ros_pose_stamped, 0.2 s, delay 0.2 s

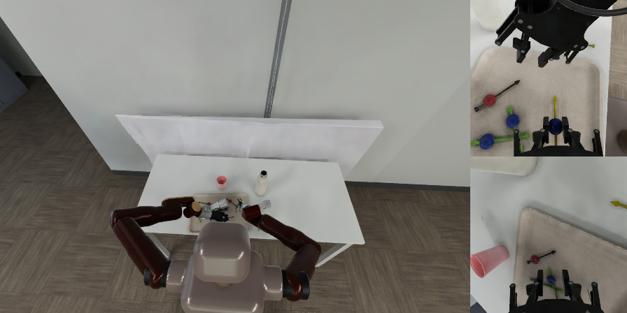R 428 -41 83, 49 20 -85, -79 -30 -53, 28. L 371 43 46, 18 -67 -72, -96 -27 1, 20. Camera -118 -35 1232, 63 4 -77, 7 -100 1
right_pose: {position: {x: 0.4278, y: -0.0408, z: 0.0830}, orientation: {x: -0.793, y: 0.543, z: -0.152, w: 0.229}}
right_gripper: {position: 0.0278}
left_pose: {position: {x: 0.3711, y: 0.0433, z: 0.0456}, orientation: {x: 0.740, y: -0.558, z: 0.296, w: 0.229}}
left_gripper: {position: 0.0196}

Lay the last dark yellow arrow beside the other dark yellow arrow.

right_pose: {position: {x: 0.4312, y: -0.0296, z: 0.0788}, orientation: {x: -0.793, y: 0.543, z: -0.155, w: 0.228}}
right_gripper: {position: 0.0285}
left_pose: {position: {x: 0.4036, y: 0.0429, z: 0.0587}, orientation: {x: 0.764, y: -0.526, z: 0.307, w: 0.216}}
left_gripper: {position: 0.0072}
